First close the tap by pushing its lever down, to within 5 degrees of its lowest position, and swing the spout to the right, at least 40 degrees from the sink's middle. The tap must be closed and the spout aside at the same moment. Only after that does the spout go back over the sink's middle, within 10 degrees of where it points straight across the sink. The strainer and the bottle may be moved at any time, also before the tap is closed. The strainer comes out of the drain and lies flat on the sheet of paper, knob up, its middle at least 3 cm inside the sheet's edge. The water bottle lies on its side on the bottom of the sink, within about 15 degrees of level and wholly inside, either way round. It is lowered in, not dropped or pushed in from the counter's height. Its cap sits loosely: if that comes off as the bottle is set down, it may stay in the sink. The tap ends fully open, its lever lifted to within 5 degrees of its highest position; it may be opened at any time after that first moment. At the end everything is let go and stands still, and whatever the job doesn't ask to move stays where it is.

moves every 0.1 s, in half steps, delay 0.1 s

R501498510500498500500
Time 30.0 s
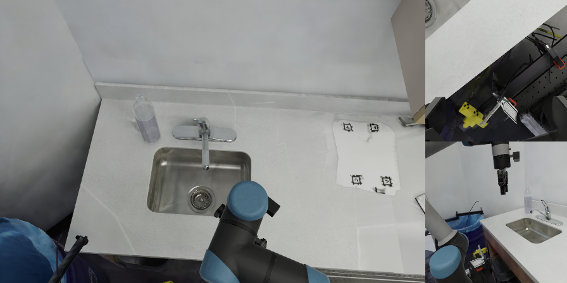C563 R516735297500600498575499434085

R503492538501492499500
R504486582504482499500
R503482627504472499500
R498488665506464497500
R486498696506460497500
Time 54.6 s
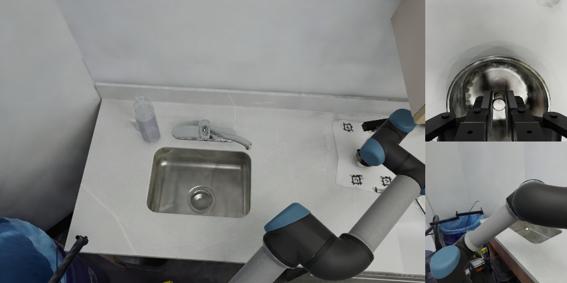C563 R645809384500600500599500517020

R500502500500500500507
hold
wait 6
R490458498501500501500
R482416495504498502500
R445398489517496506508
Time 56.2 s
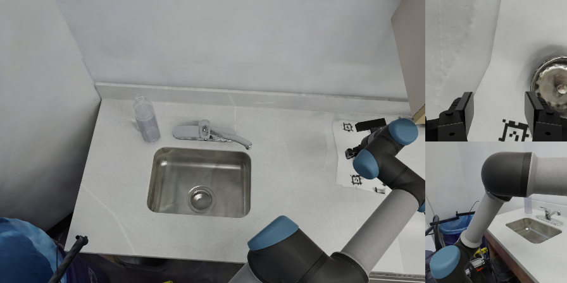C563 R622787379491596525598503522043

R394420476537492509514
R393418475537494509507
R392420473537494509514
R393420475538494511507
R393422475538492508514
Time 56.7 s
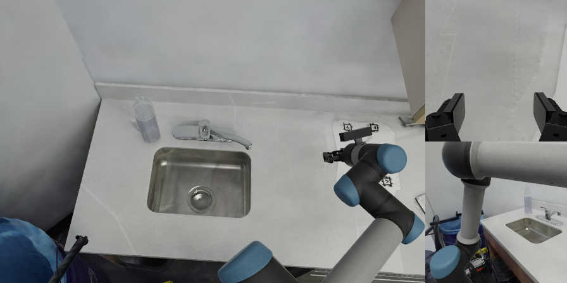C563 R597772373481584551596505528063

R393420475537494509507
R392422473537494509514
R392422473538494511508
R392424473538492508514
R392422473537492509507
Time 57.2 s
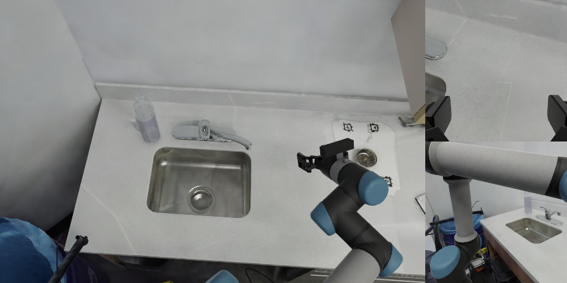C563 R573756368471564571594504534079

R431448483522496506506
R470474492511500503500
R500494500
R499494499
R499494499
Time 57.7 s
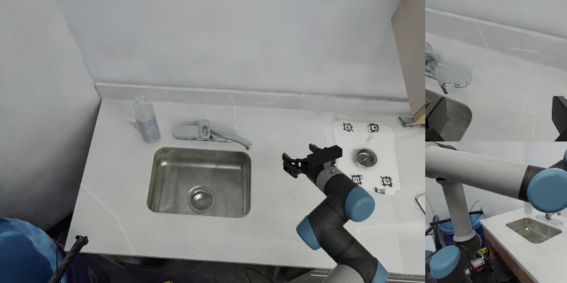C563 R564750366469556577593503536085

R499494499
R500496500
R500496500
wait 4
R496500504499498499500
R481508518
R460522539496496496500
R435536559497496494500
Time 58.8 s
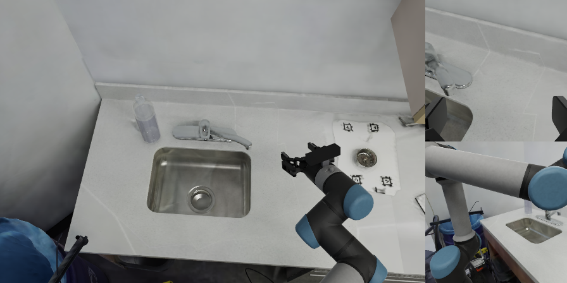C563 R561750368469556576593502537085

R411546574496496493500
R386552584499496493500
R362558590499496493500
R341558591503496494500
R321558588506498497500
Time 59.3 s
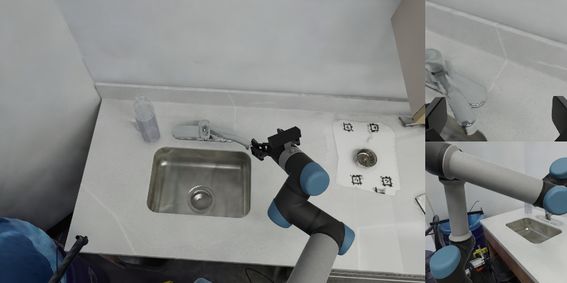C563 R535760387470558575592496540085

R304554579510500499500
R291550565513500502500
R282544547515500505500
R283540528517498509500
R290534509517498512500
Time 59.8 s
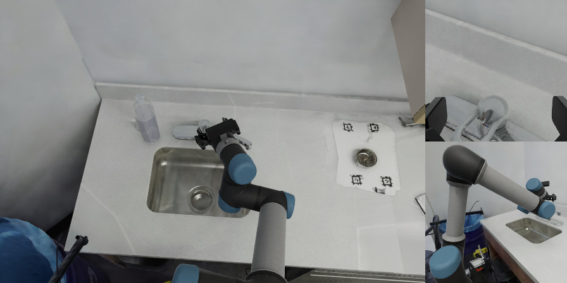C563 R488770401469549581592493540085

R306530494515498516500
R329526483514500517500
R359522477511500514500
R393518478508498512500
R434512486504498507500
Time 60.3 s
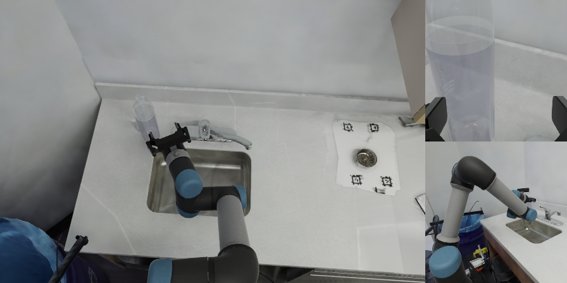C563 R452774397463536586592499540085

R470510495
R492506500
R497508500
R497508500
R497506500
R499508499
R499506499
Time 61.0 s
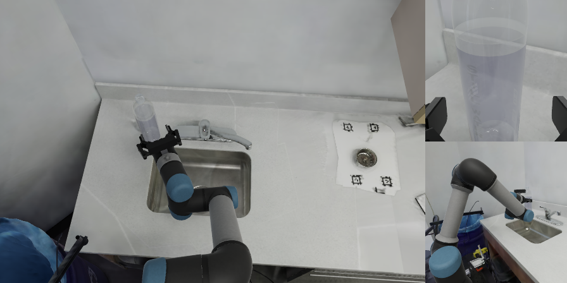C563 R448774397462534586591500541085

R500504500
hold
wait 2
R493508507
R486516514
R481520518
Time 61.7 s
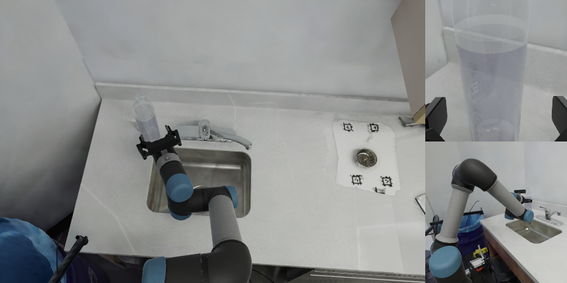C563 R447776398462535586591500541085

R487514515
R488512517
R488512520
R485514525
R490512521
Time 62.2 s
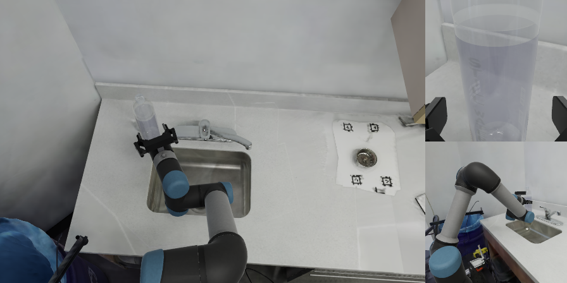C563 R444780402462535586591500541085

R490512521
R490514521
R487514527
R488512522
R488512522
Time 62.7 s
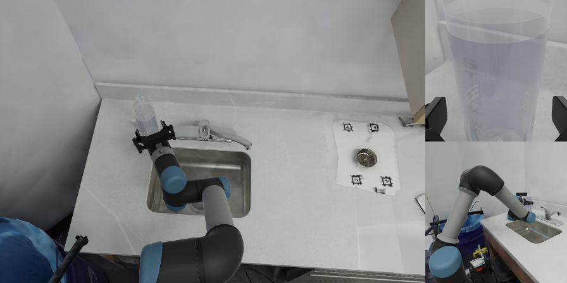C563 R441783407462535586591500541085

R490514524
R489516527
R491514522
R491510517
R493506513
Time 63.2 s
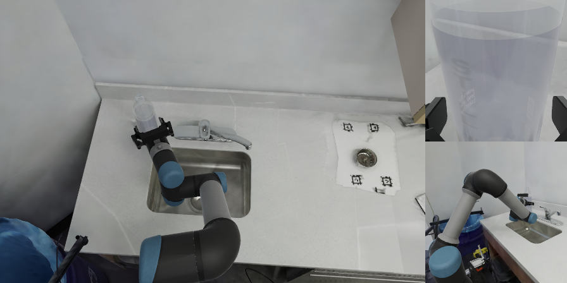C563 R439786412462535586591500541085

R494504508
R497502506
R498500504500500500460
R499500501500500500460
R499500501500500500460
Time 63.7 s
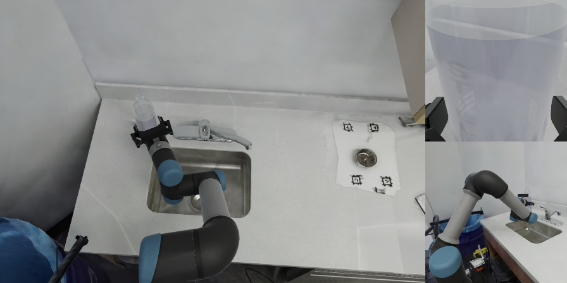C563 R439787413462534586591500541068

R500500500500500500460
R500500500500500500460
R500500500500500500460
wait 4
R504476493499498499490
R509452486496498496490
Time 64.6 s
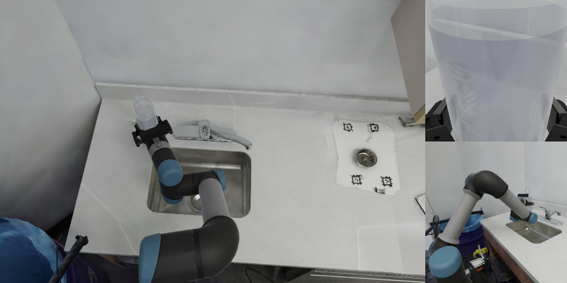C563 R439786413462535586591500541068

R528434460490492484490
R544432439486486477490
R558432422484480471490
R558430422482482473490
R558428422484482471490
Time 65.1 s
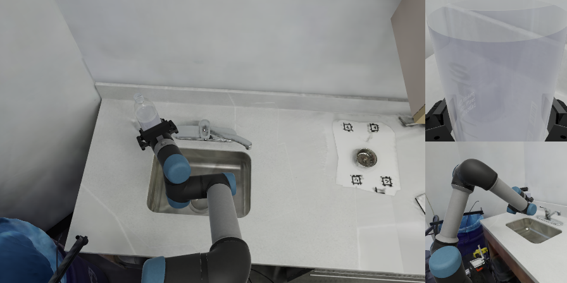C563 R448775400460552576586491551068

R556428422484482471490
R556430422484480471490
R556430422484482471490
R538450450492488483490
R517468478499496493490
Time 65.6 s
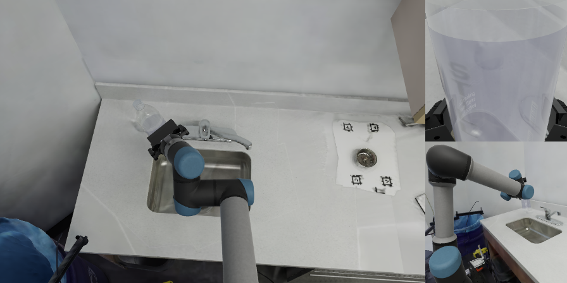C563 R460763383464571561575482564068

R503486500
R501486501
R501486501
R501486501
R501490501
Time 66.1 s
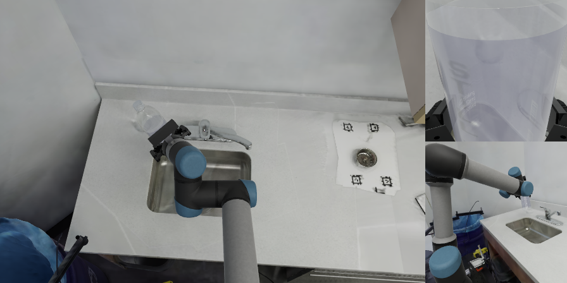C563 R460762383464570562575482564068

R500492500
R500494500
R500496500
hold
hold
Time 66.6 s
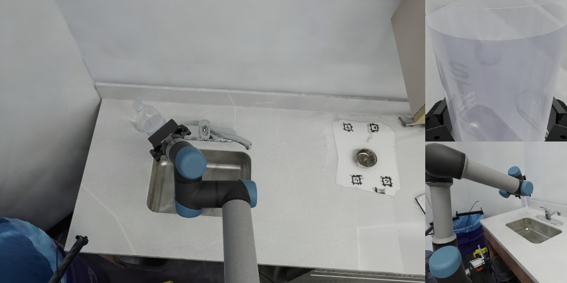C563 R460761383464570562575482563068

hold
R504512502499498496490
R518546502495496486490
R537598501487492471490
R557652493476486457490
R571690482467480446490
R583710462459472440490
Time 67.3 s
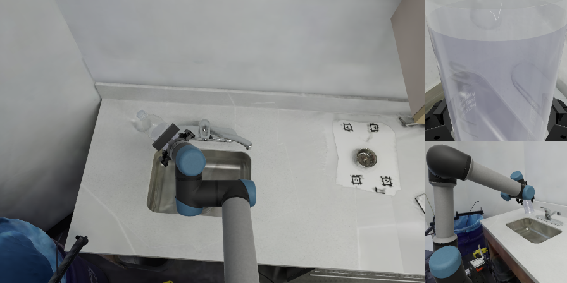C563 R469783382478583551564473572068

R589714443453464437490
R591706424448456439490
R590688414446452444490
R581662411447454454490
R570632417451458461490
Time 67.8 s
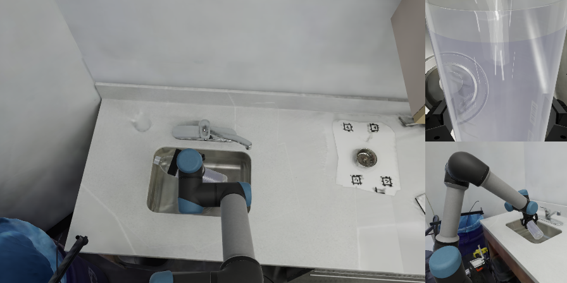C563 R489825368510598514524483596068

R554598429460466472490
R534562451472478482490
R515532472485490493490
R503516486494498497490
R500510492
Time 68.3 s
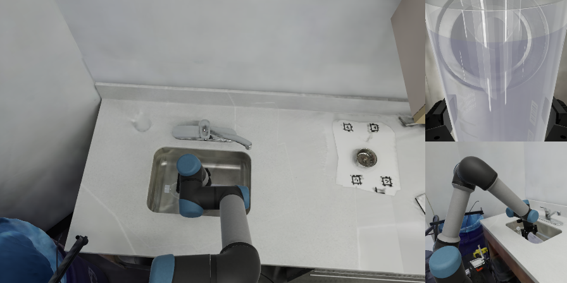C563 R496837359522598499507499600068

R500510492
R500508492
R500508492
R500506494
R500504497
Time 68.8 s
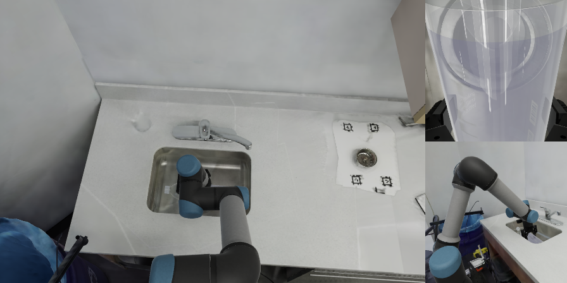C563 R496838358522597499507500600068

R500504497
hold
R499512499499500493490
R499524501499500484490
R497532503498500480490
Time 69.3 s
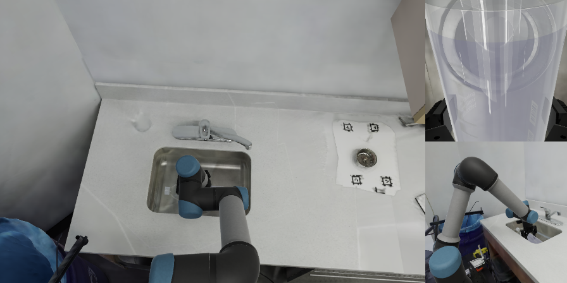C563 R496840358526596498507500600068

R497530503499500482490
R497520503500500489490
R500516503
R501508504
R500508503
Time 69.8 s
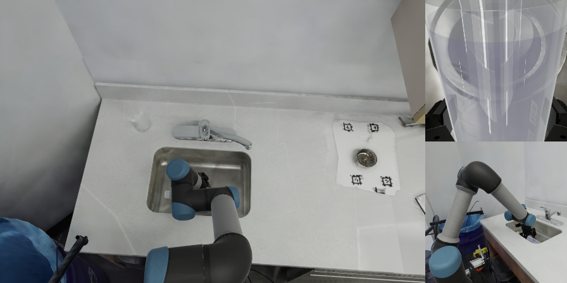C563 R496845358534594497507500600068

R501502501500500500517
R501502501500500500517
R500500500500500500517
R500500500500500500512
hold
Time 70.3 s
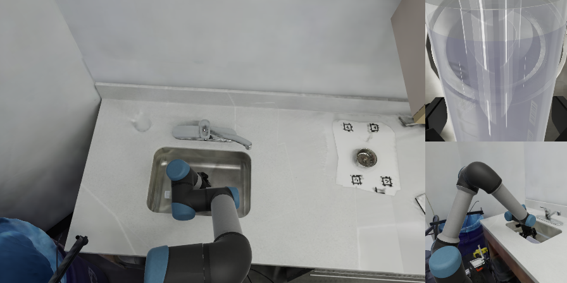C563 R496845358535594497507500600084

hold
hold
hold
hold
hold
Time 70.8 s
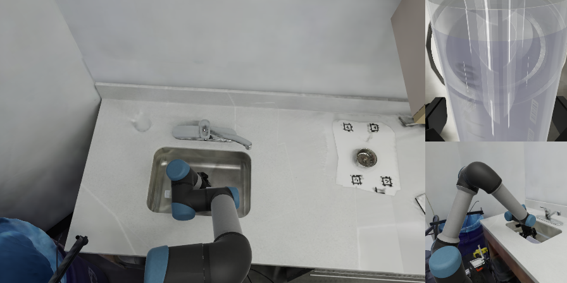C563 R496845358535594497507500600085

hold
R500454500
R501408501
R507372504501504504488
R513372507504510507488
R521372513505518511466
R527372516507524513477
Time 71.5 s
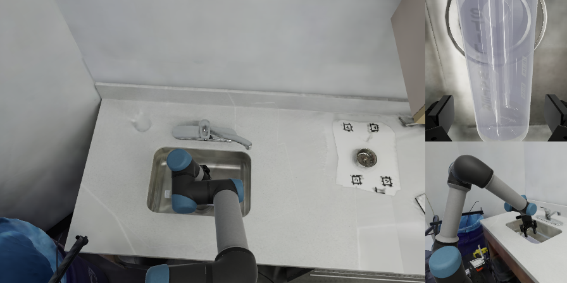C563 R498822359531595496512500599072

R533376526507526516460
R536380532508526517471
R539390546508526517468
R543396553507526516483
R547404569507526516483
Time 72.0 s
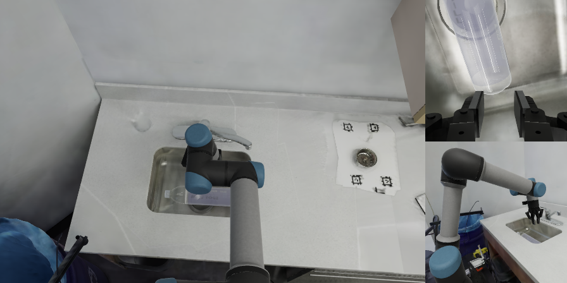C563 R506796367518598496532498595018

R548410576507526516491
R550418582505526517483
R550418582505526517491
R553424587505526517491
R553430590507528516500
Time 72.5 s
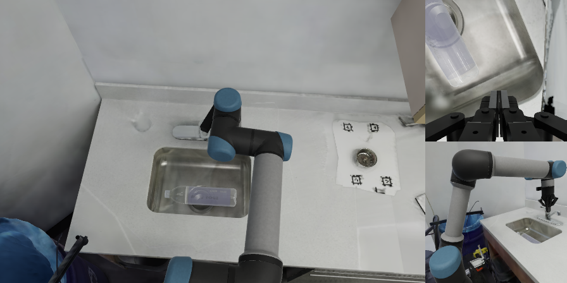C563 R518776385505600498551499586001

R534460559504518510500
R515484524501508504500
hold
hold
hold
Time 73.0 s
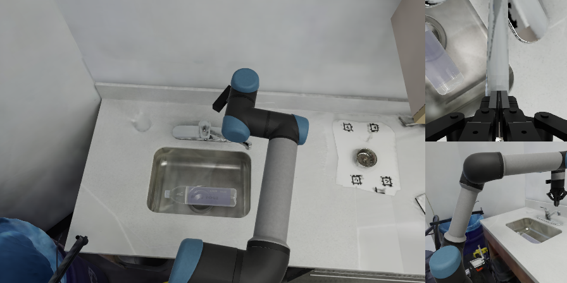C563 R522771392500600500558500582001

hold
R504508510
R508514517
R512518524
R511516523
R511518523
R511520523
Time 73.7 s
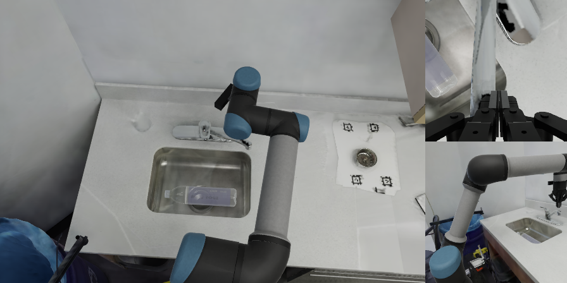C563 R524774396500600499558500582001

R511522523
R508516517
R505520511
R503526506
R504534504
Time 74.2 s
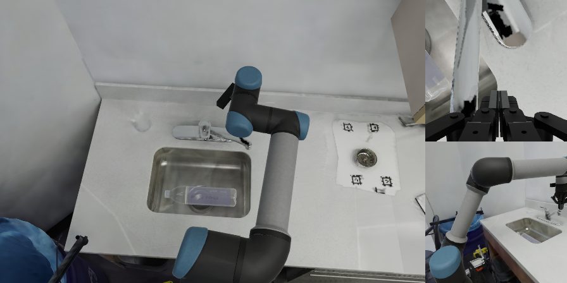C563 R525779400500600500558500582001

R501528501
R497522491
R491516481
R488514476
R484506474
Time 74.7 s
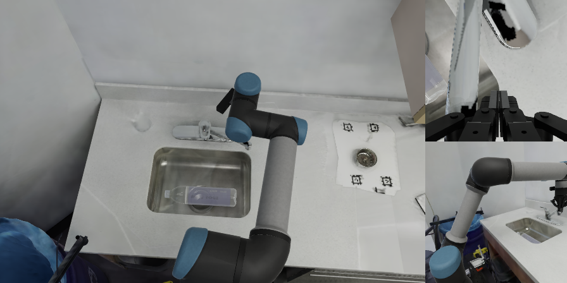C563 R525784397500600499558500582001

R479500473
R478498471
R481496474
R479496475
R477496475
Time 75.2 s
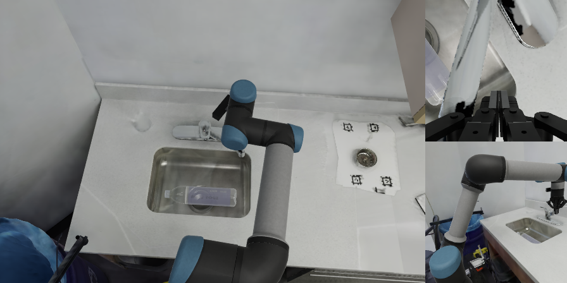C563 R521785392500600499558500582001

R475496474
R478496477
R476496478
R474496478
R471496475
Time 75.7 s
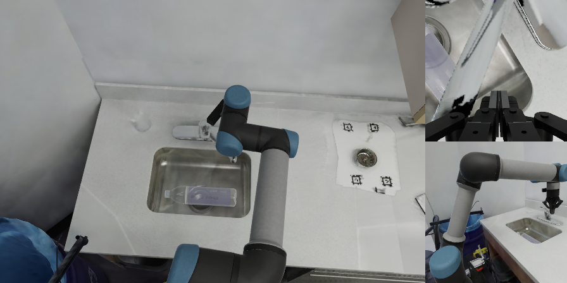C563 R516785387500600499558500582001

R475496480
R474496481
R472496482
R468496481
R472498482
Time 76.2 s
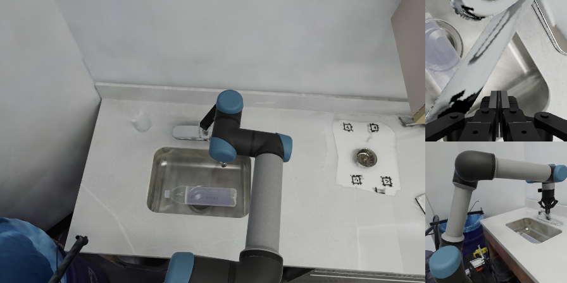C563 R511785383500600499558500582001

R471498484
R469496485
R465496486
R469496488
R469496488
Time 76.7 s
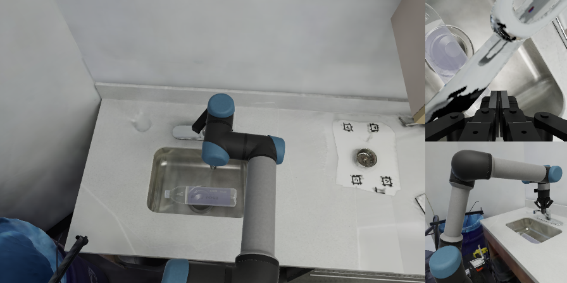C563 R504785380500600499558500582001

R468496489
R465496489
R469496491
R489492500
R507488510
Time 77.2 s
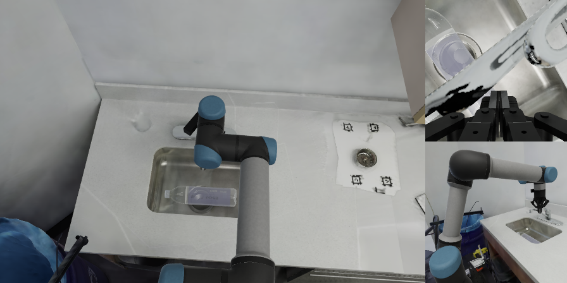C563 R499784379500600499558500582001

R517486517
R518488519
R512490521
R508490526
R499492528
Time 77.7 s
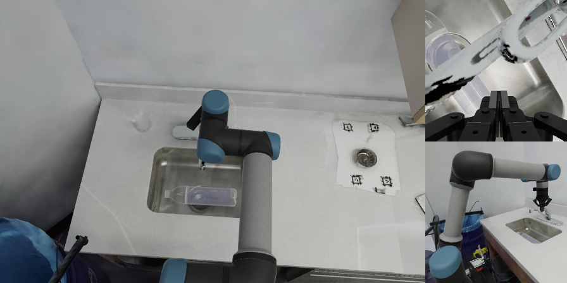C563 R502782384500600500558500582001

R495494527
R485498525
R480498522
R477490522
R477482522
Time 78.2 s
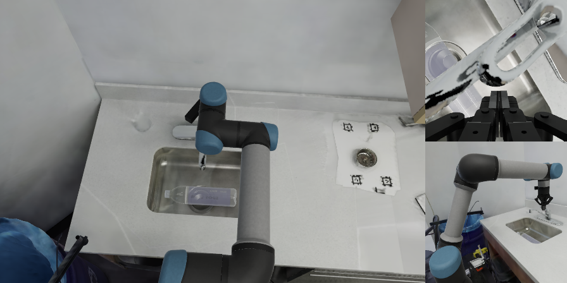C563 R499781389500600500558500582001

R478476524
R478478526
R480482525
R481486524
R484490518
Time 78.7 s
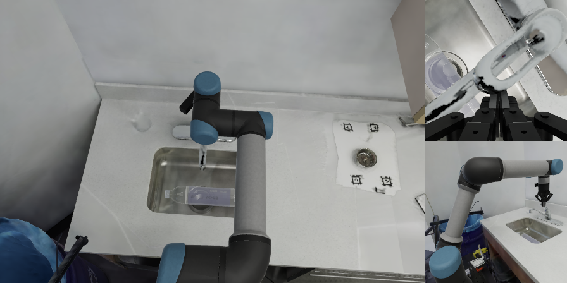C563 R496776395500600500558500582001

R485492519
R485494517
R487494518
R487496515
R488496514
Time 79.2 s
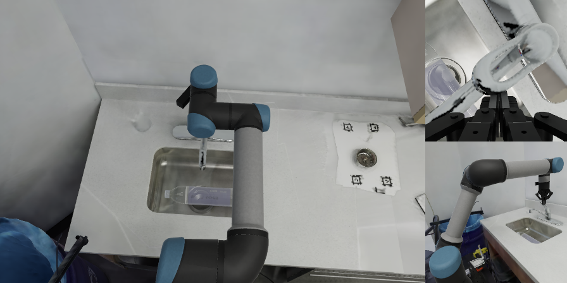C563 R493774399500600500558500582001

R490498513
R490498513
R490498513
R490498510
R491500508
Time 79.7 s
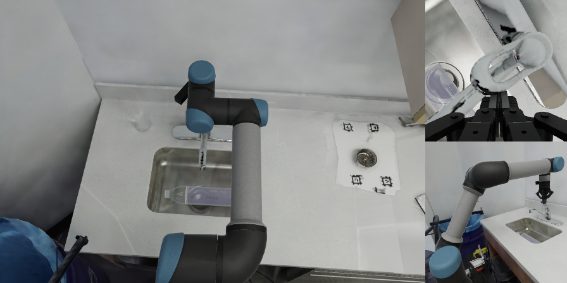C563 R492773401500600500558500582001

R493500507
R493500507
R493500507
R493500507
R493502507
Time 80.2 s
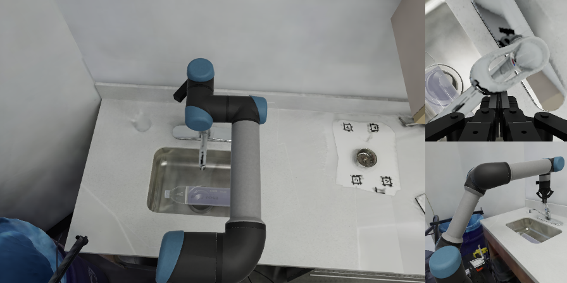C563 R491773403500600500558500582001

R493502504
R493500504
R493500504
R494500506
R494500506
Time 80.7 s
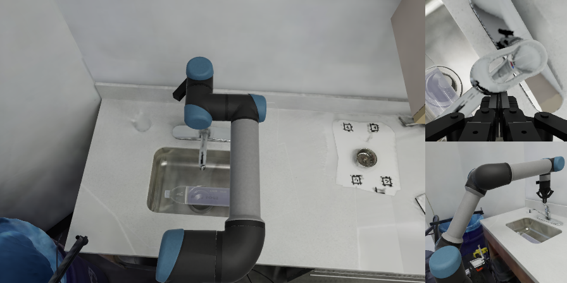C563 R491773404500600500558500582001

R494500506
R493500507
R494500506
R493500504
R494500503
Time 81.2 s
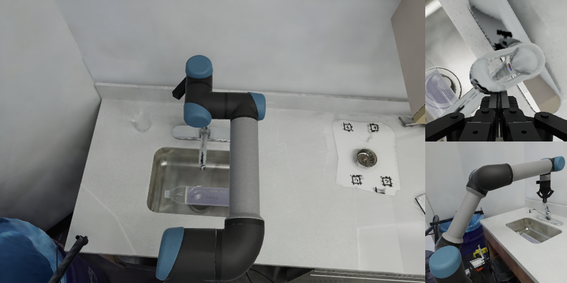C563 R490772405500600500558500582001

R494500503
R494502503
R494502503
R494502503
R494502503
R494502503
R494502503
R494502503
R516484488
R537466473
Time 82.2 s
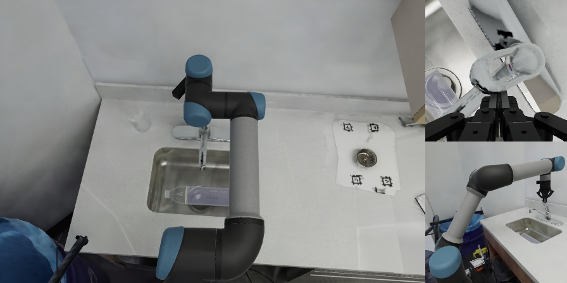C563 R491772405500600499558500582001

R555444459501500501520
R556436457501500501520
R556428457500500500540
R558424459500500500538
R559422457500500500540
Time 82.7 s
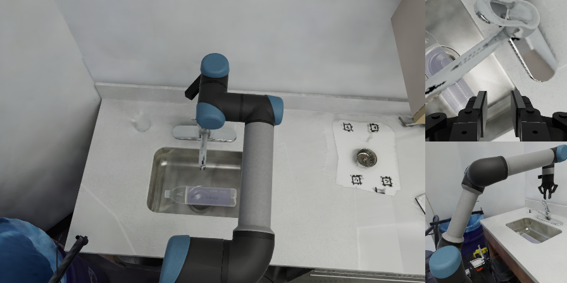C563 R504759396500600499558501582033

R560420456503500500540
R537446470503500500539
R516472488501500499526
R499494499500500500513
R499494499
